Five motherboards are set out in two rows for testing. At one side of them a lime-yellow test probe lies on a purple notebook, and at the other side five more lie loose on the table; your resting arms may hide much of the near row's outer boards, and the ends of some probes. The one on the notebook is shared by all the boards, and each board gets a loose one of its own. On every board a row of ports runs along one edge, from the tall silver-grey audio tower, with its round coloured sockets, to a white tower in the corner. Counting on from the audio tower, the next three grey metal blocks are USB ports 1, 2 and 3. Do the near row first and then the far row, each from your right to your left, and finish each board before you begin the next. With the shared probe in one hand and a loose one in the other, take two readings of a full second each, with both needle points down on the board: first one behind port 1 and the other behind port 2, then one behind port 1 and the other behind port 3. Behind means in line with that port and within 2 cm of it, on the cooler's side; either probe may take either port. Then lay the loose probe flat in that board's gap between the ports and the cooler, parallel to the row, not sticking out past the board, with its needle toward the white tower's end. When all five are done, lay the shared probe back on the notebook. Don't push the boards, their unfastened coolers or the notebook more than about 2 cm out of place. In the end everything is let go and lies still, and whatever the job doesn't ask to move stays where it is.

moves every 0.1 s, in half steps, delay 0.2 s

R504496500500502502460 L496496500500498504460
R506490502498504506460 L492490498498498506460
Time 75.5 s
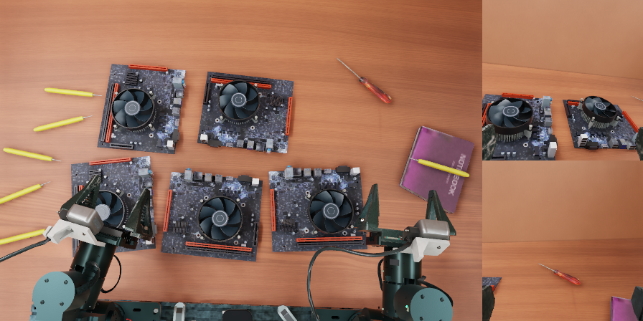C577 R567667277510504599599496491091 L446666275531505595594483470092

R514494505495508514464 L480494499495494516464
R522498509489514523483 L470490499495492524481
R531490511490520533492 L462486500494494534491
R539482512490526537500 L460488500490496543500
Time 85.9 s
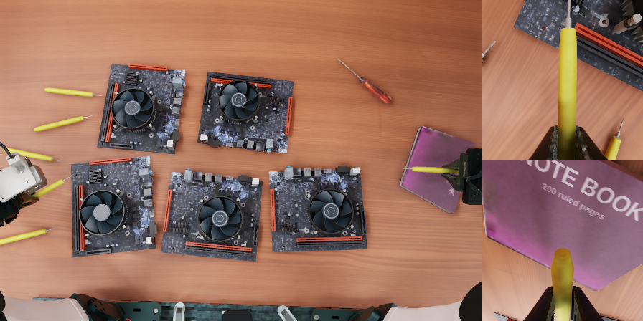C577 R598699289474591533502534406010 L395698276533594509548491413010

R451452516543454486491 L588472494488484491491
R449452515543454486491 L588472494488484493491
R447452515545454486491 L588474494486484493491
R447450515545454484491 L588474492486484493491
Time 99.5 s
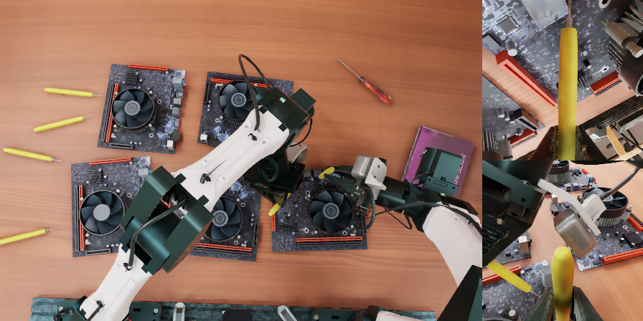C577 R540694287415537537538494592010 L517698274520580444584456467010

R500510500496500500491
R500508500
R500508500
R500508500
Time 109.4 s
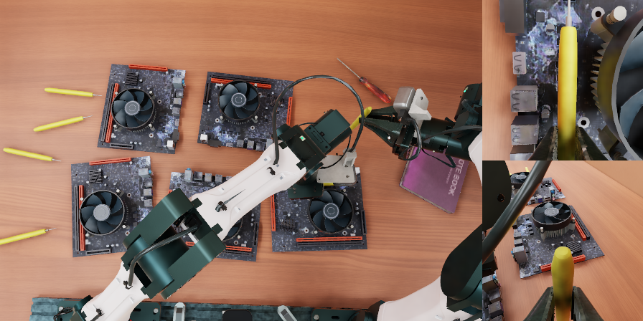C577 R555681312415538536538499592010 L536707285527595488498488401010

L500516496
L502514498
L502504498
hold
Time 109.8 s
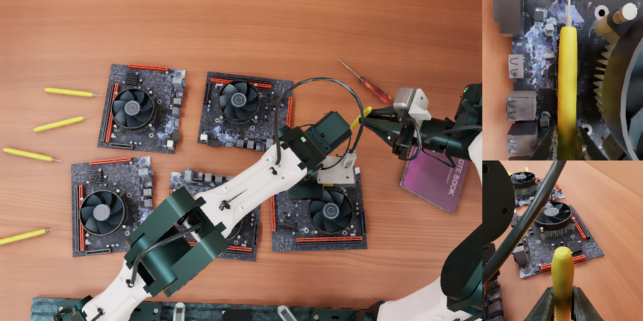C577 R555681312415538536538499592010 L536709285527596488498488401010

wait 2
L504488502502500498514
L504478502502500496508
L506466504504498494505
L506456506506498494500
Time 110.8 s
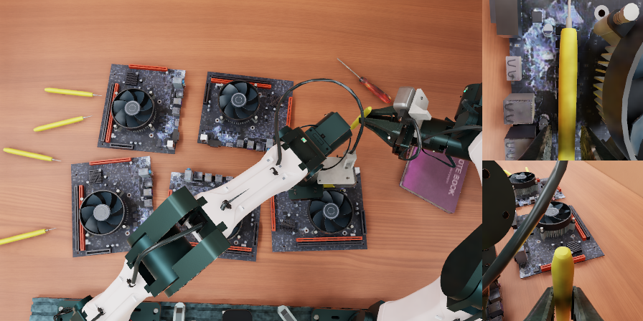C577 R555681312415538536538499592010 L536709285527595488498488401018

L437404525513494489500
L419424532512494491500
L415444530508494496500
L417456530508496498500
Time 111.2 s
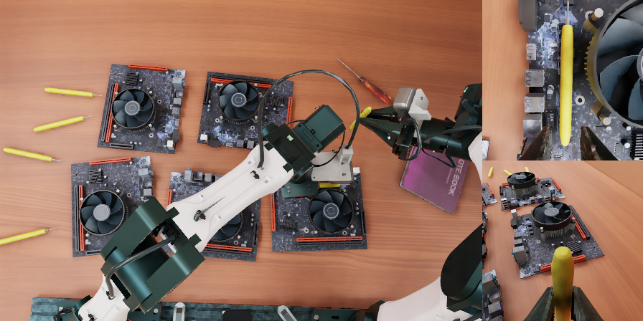C577 R555681312415538536538499592010 L531698286531595492499492400018

L417462526510498498500
L413464526510498498500
L437464523510498496500
L437466525512498495516
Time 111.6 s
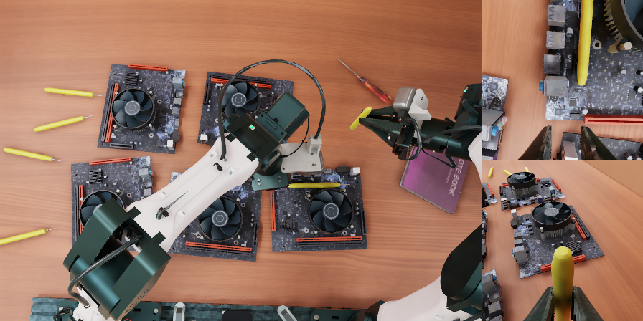C577 R555681312415538536538499592010 L517695289530595493502492400018

L431470523512498495516
L415470526510498498508
L435468525510498496500
L437468523512500495500
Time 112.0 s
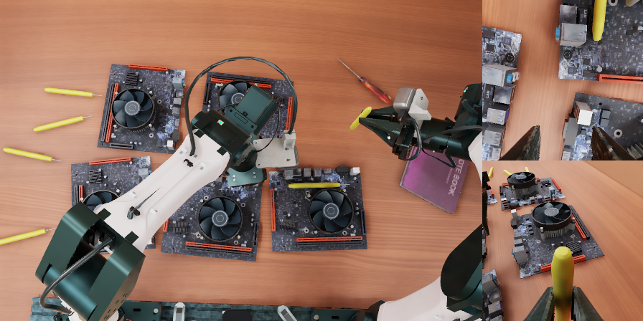C577 R555681312415538536538499592010 L505695292530595496504494400033

L429472520510500498500
L417472522510498498500
L435472521510498498500
L435472517510500498500
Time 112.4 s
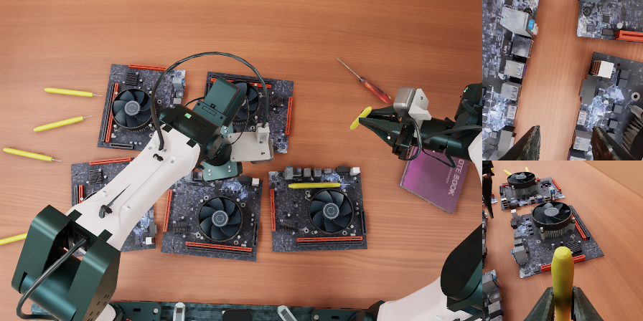C577 R555681312415538536538499592010 L494694295530596498506496400033

L429474518510500498500
L415474520510498498500
L435472515510498498500
L437472513510500498500
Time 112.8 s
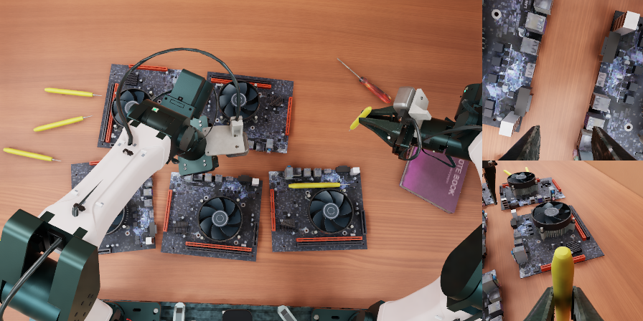C577 R555681312415538536538499592010 L482694298529596500509498400033

L429474514508500500500
L415474518508500500500
L433476513508500500500
L437474517510502500500
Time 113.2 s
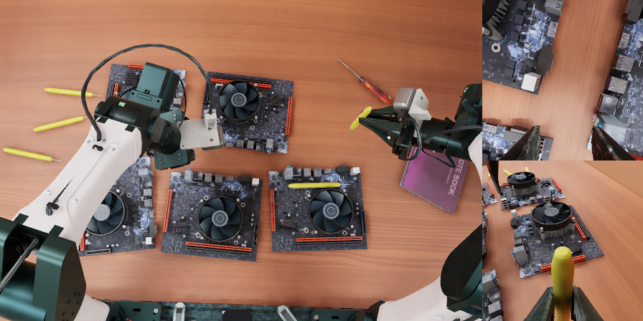C577 R555681312415538536538499592010 L471693301529596503511500401033

L433476521510500500500
L419474528510498500500
L435474527510500500500
L435474527510502500500
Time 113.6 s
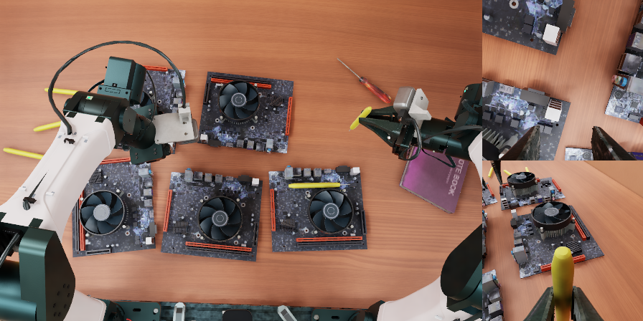C577 R555681312415538536538499592010 L460693304529596505513501401033

L429472532512502499500
L415476532510498500500
L435480525508500500500
L435484523508500500500
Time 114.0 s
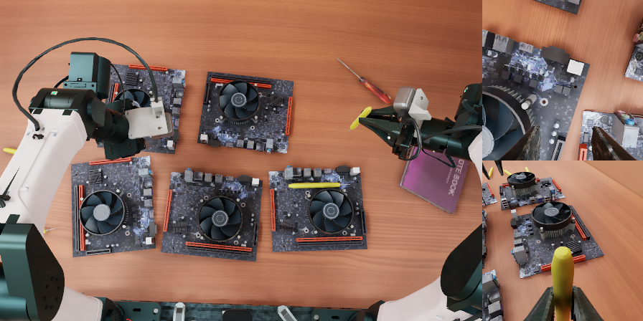C577 R555681312415538536538499592010 L448692307528596508515504401033

L429484526508500500500
L415482528508498502500
L433482523506500502500
L433482523508502502500
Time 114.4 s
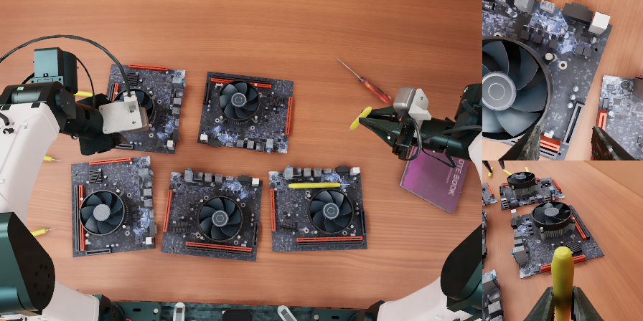C577 R555681312415538536538499592010 L437692310528596510517505402033

L425484526508500502500
L411484526508498502500
L431484521506500502500
L433484521508500502500
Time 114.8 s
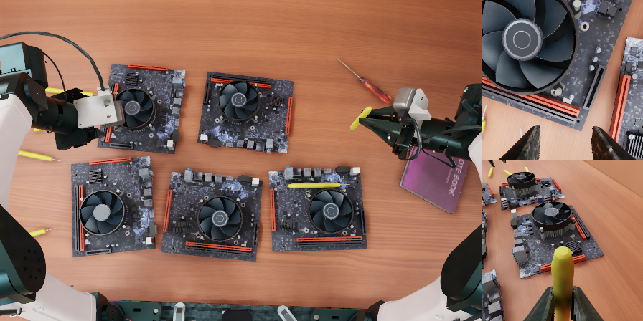C577 R555681312415538536538499592010 L425692312527596512518507402033

L427484524508500502500
L413484524508498502500
L429486520506498500500
L431488519506500500500
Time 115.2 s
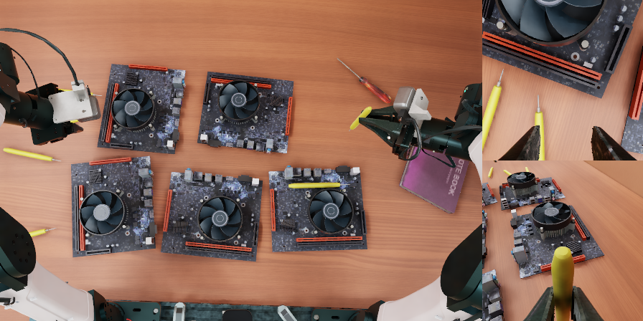C577 R555681312415538536538499592010 L414691315526596514520509402033

L431488519506500500500
L425490522506498502500
L441490515
L451494512
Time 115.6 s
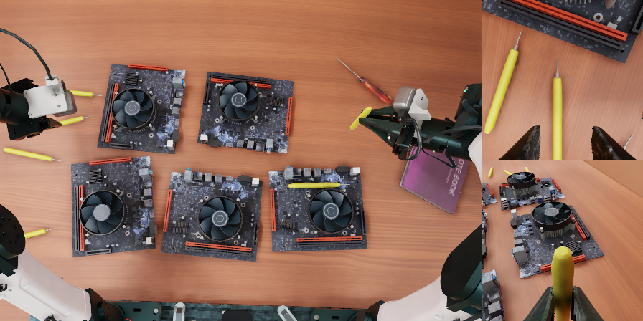C577 R555681312415538536538499592010 L403692318526595515521509403033

L459498512504500500500
L458502510
L462500508502498498500
L476500503500498498500
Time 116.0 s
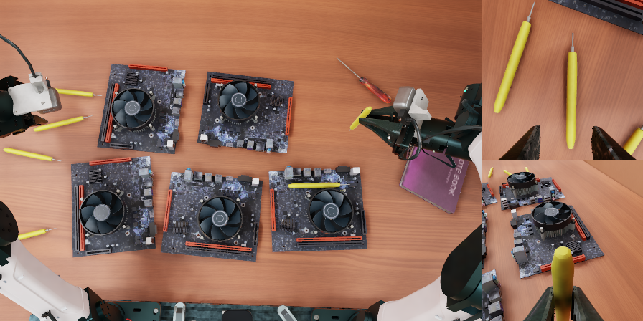C577 R555681312415538536538499592010 L396693319525595516521510403033

L484500501500498498500
L490502498500498498500
L492504496498498496500
L492506494
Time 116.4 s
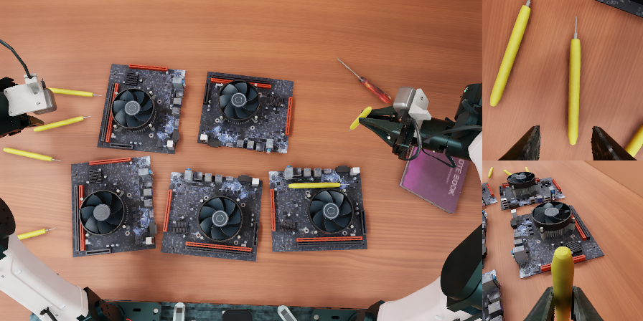C577 R555681312415538536538499592010 L393696319526595514522509403033

L492504494
L490498496
L492498496
L492498496
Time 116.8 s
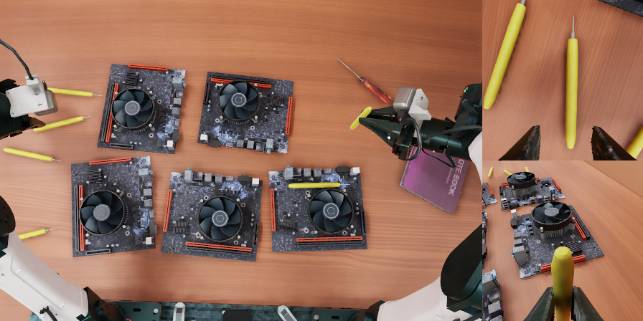C577 R555681312415538536538499592010 L393697319527595513522507403033

L492498494
L492498494
L494498496
L496498498
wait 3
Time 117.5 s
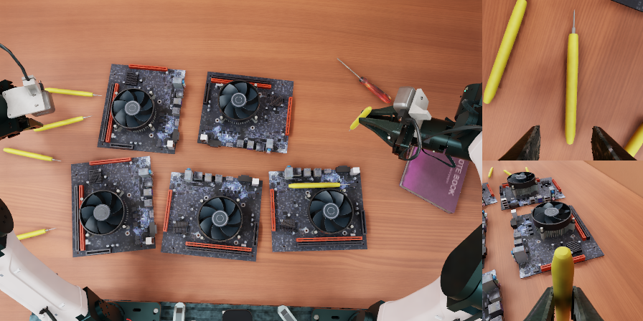C577 R555681312415538536538499592010 L392697319528595514523508403033

L508504502496502498500
L514512503496504498500
L518528507494504498500
L518536509494504496500
L518544509492504496500
L517542511494504498500
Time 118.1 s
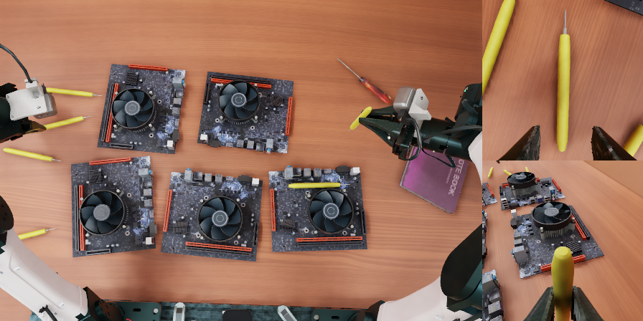C577 R555681312415538536538499592010 L393700317530595510523503403033

L511528513
L507518516500502502500
L505516514
L505516512
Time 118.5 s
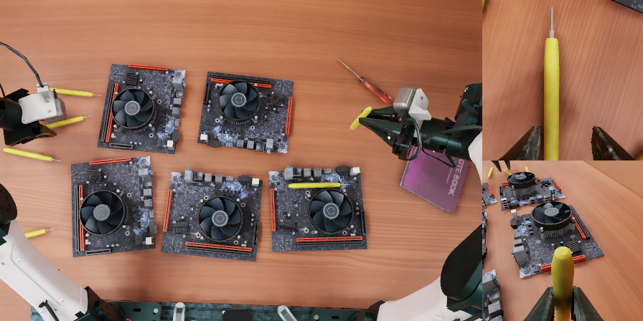C577 R555681312415538536538499592010 L395707317533594505521497402033

L505514514
L505512514
L500514508500500500500
L494512506500498500500
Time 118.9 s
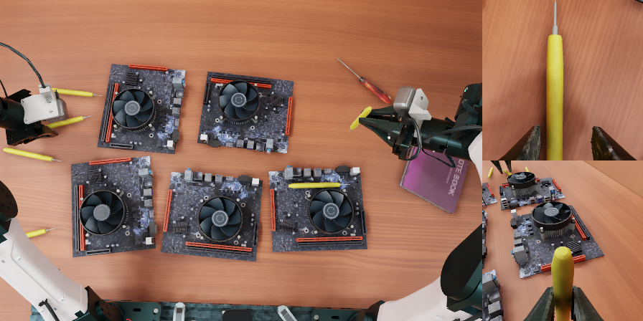C577 R555681312415538536538499592010 L395710317533594505521497402033

L492506508
L495500510
L497500512
L496500510
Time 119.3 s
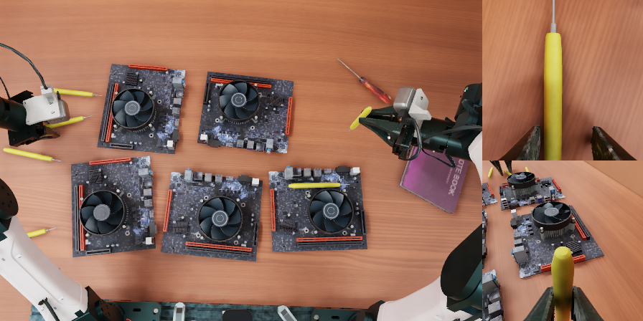C577 R555681312415538536538499592010 L395711317534594504521496402033

L496500510
L496500510
L496500510
L498500508
L498500504
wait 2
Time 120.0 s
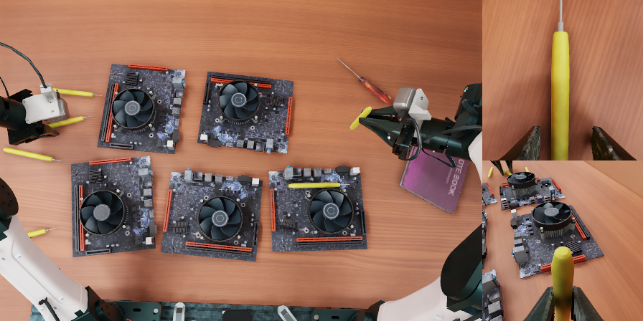C577 R555681312415538536538499592010 L395711318533594505521498402033

L500500500500498502467
L500500500500498502467
L500500498498500500489
L502500494498500500491
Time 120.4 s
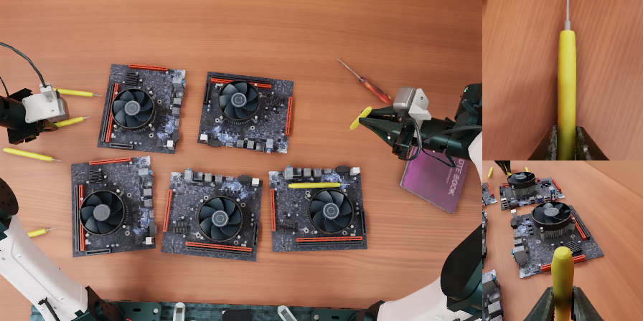C577 R555681312415538536538499592010 L394711319533594506522498402010

L500500498498500502491
L500500498498500500491
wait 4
L498482500502500504491
L498464502506500504491
L502454494506500504491
L505444488504500504491
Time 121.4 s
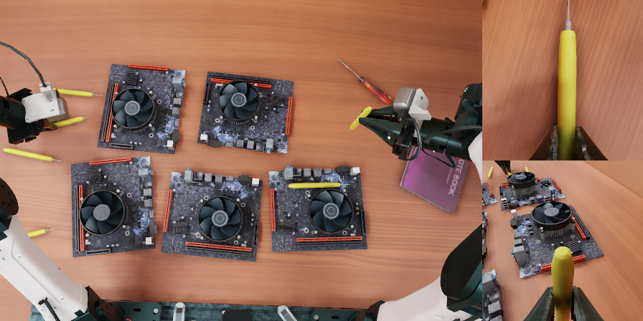C577 R555681312415538536538499592010 L394711319532594506522498402010

R487498489500498498491 L521422481502496502491
R475494479498496494491 L533408474500492502491
R456496470495494488491 L550412467494486500491
R438502463491492484491 L566422463488484499491
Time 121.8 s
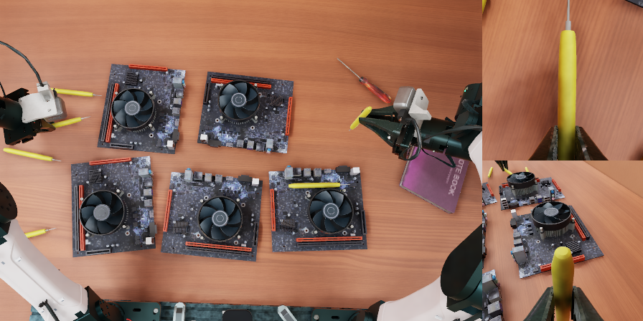C577 R555681312415538536538499592010 L395706317532595504523497403010

R436508465487492487491 L564440463486482497491
R432516461485494485491 L564454459484480497491
R428520460485496483491 L564460455480478497491
R422520456483498481491 L568462453478478497491
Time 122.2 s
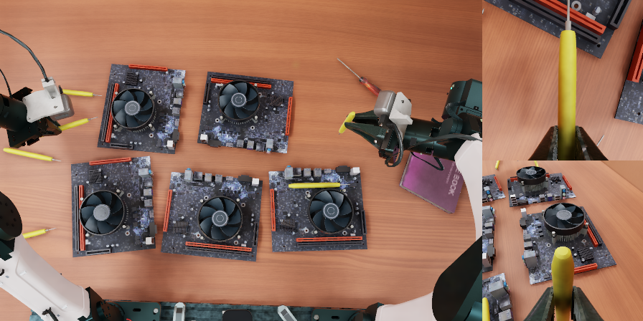C577 R546679308416544532533495594010 L404697312533594499530489405010

R420518456485502483491 L570464454478478499491
R424520456485506483491 L570468453478476501491
R426524454483508485491 L568470451478476503491
R426524456483512489491 L568470451476476505491
